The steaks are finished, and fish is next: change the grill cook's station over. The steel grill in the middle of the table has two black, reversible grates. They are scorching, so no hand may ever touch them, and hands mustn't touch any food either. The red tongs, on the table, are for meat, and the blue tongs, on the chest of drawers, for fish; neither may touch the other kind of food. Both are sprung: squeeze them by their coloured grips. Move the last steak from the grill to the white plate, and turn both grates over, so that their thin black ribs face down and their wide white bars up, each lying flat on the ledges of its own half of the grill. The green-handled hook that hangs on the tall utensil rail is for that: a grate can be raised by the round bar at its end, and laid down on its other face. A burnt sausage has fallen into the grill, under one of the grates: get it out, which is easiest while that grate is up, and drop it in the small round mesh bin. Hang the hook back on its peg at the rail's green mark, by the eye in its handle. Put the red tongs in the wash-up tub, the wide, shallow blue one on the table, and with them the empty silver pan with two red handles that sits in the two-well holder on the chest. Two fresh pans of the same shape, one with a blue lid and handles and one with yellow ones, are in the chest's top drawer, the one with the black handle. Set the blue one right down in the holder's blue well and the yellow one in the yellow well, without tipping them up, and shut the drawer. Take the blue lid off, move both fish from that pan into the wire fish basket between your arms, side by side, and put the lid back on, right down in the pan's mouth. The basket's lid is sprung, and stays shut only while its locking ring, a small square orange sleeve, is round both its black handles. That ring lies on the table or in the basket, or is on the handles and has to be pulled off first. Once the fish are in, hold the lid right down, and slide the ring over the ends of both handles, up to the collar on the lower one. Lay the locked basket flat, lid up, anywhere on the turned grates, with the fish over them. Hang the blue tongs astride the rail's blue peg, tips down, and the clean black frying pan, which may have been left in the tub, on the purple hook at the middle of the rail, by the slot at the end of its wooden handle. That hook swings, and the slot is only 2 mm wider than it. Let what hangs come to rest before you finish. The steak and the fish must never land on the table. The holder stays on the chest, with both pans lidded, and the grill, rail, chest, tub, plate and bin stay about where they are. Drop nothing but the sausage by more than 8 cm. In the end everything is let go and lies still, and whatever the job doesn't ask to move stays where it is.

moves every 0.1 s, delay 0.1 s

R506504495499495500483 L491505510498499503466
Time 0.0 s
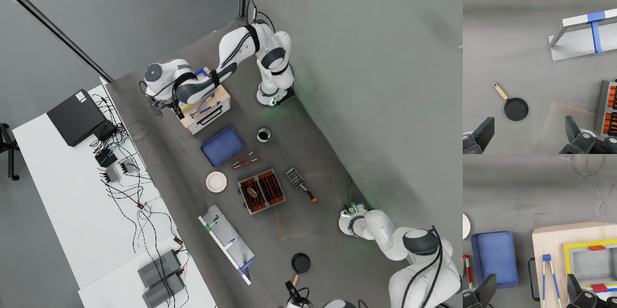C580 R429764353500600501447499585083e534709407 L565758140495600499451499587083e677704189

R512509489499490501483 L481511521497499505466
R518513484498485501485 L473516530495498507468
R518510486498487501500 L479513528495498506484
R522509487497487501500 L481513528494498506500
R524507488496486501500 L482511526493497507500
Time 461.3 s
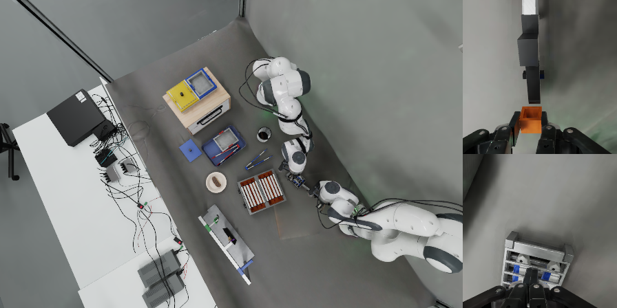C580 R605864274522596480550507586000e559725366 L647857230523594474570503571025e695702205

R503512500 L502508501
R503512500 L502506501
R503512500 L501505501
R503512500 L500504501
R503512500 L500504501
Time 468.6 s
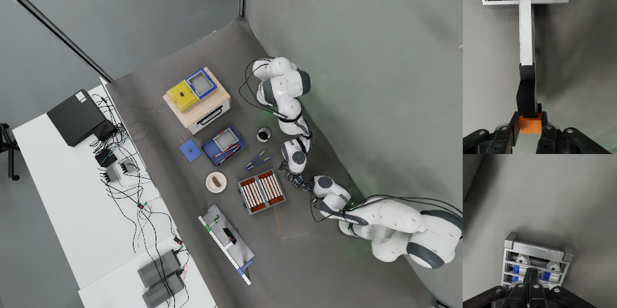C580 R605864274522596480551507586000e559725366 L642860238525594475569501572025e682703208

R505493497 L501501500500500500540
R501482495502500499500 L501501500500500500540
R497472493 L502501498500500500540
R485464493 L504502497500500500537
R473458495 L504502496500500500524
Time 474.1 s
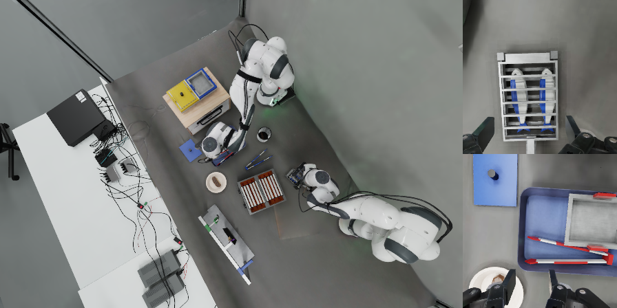C580 R470829304501600501575498566041e533714393 L613861268499600501569500572083e666708210

R465502504501501498500 L495506503
R463503505501501498500 L495506503
R458504506501501498500 L495506503
R467503504 L495506503
R466506505500500498500 L495506503
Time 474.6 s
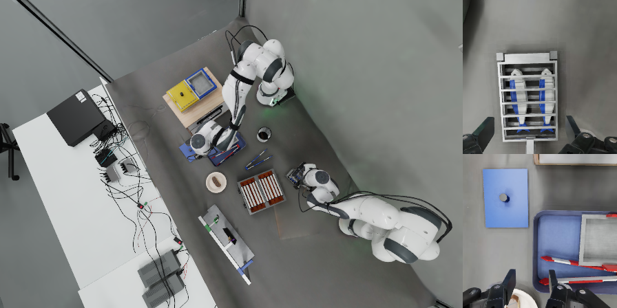C580 R456831308501600502578498563041e527717392 L612861268499600501569500572083e665708211

R466510505 L496506503
R461512507500500498500 L497505503
R470509504 L498504502
R469513504
R469516504
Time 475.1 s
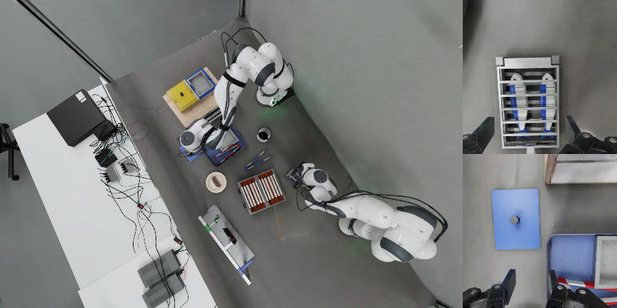C580 R444836313502600502579497561041e521721390 L611863269499600501569500573083e663709211

R467519505 L500498499
R471515503 L500497499
R473515501 L500497499
R476512499 L500497499
R479510498 L501498499
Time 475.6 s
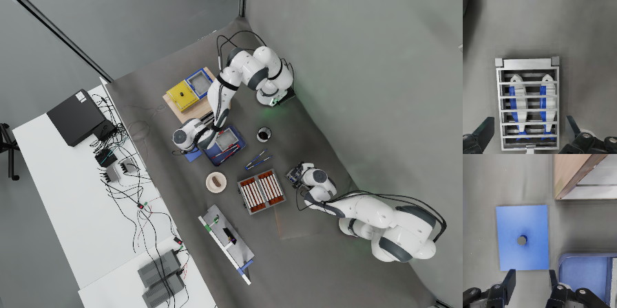C580 R434843317503600503579496561041e515726388 L611863269499600501569500573083e662709211

R481509498 L501498498
R483507497 L501498498
R486505497 L501498498
R487504496 L501498498
R488503496 L501498498
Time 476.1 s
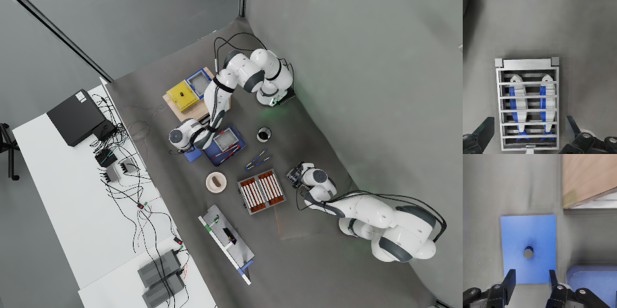C580 R429847319503600504579496561041e511729388 L611863269499600501569500573083e662709211

R488503496 L501498498
R488503496 L501498498
R490502495 L501498498
R493500495 L501498498
R495499494 L501498498
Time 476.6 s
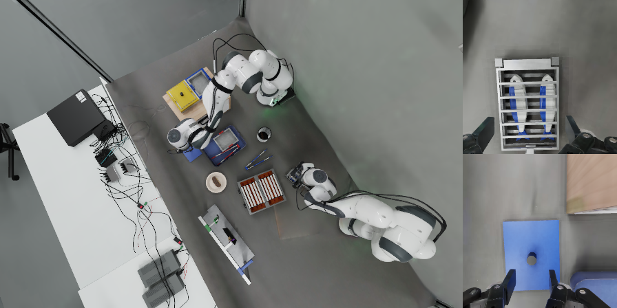C580 R427849320503600504579496561041e510731387 L611863269499600501569500573083e662709211

R496498494 L501498498
R496497494 L501498498
R496497494 L501498498
R496497494 L501498498
R497498494 L501498498
R499500495 L501498498
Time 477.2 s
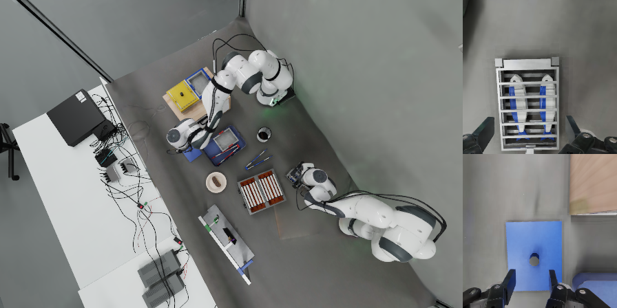C580 R425848319502600503578497562041e510731387 L611863269499600501569500572083e662709211

R501501496 L501498498
R503501497 L500498499
R503500497
R503499497
R503499498
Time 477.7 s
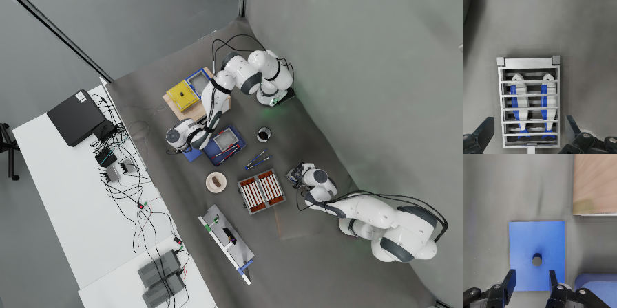C580 R425848319502600503578497563041e509732387 L611863268499600501569500572083e663709211

R503499498
R503499498
R503499498
R503499498
R504500499
R504500499
R503500499
R503500499
R503499499
R503499499
R503499499
R503499499
R503499499 L500502500
R503499499 L500504500
R503499500 L500506500
R502499500 L500508500
L500511500
L500514500
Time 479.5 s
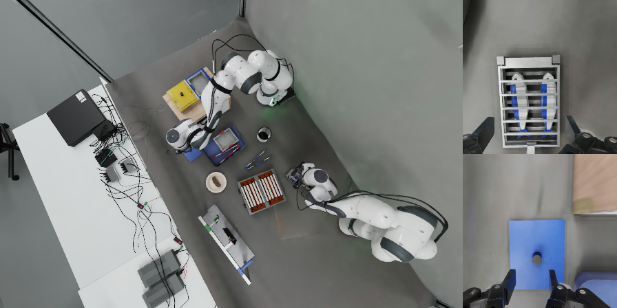C580 R425848318503600502578496563041e509732387 L611863268498600500569501573083e663709211

L500516500
R502500499 L500519501
R502500499 L500521502
L500521504
L500518506503500499500
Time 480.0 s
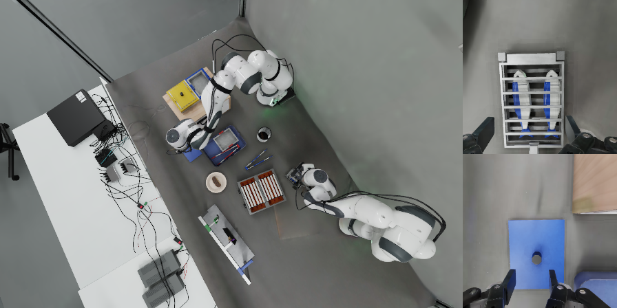C580 R425848318503600502578496563041e509732387 L612865267498600498569502573083e661710211

L499515507503500499500
L498512507
L498510506
L497510507
L497510507
L497510507
L497510506
L497510506
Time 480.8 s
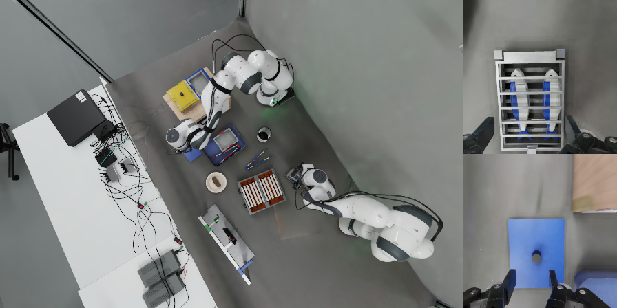C580 R426848318503600502578496563041e509732387 L612866267499600499568501573083e660710212

L498510505
L498508505
L498507505
L498507505
L498507505
L499507505
L499507505
L498507504
L498507504
L498507504
L498507504
L498507504
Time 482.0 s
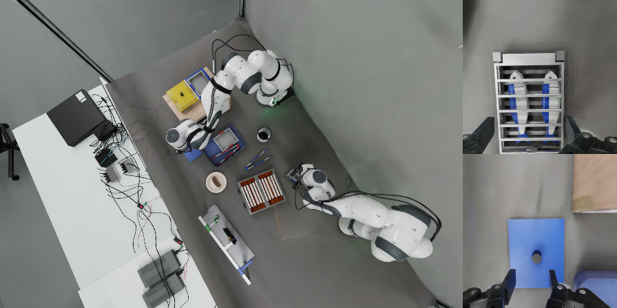C580 R426848318503600502578496563041e509732387 L612867267499600500568501573083e659711212

L499506504
L499505503
L500503502
hold
hold
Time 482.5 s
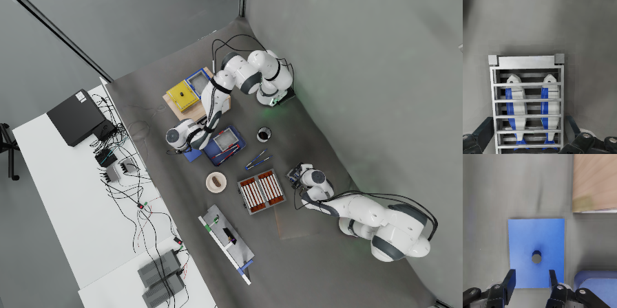C580 R426848318503600502578496563041e509732387 L611869268500600501569500573083e657712212

hold
hold
R501513501 L500498501500500501460
R502525502 L500498500500501501460
R501526501500499501500 L500499500500501501460
R498530500 L500499500500500500460
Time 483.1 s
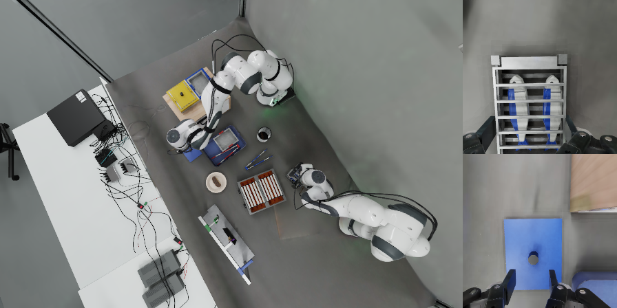C580 R427852319504600502578495563041e508733387 L611869268499600501569500572078e657712213

R496529499 L500499500500500500460
R496526499499498502500 L500499500500500500460
R495520499
R495517498
R495514498
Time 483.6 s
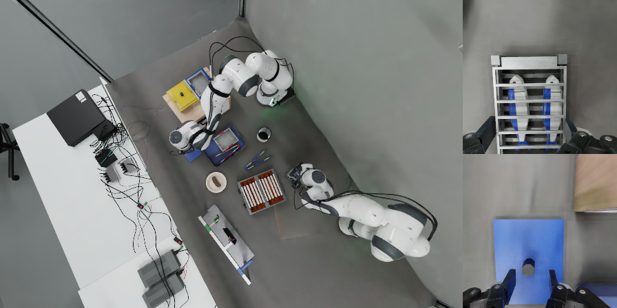C580 R428861320504600502577495564041e506736386 L611869268499600501569500572078e657712213

R495513498
R495510498
R495510498
R495511498
R495512498
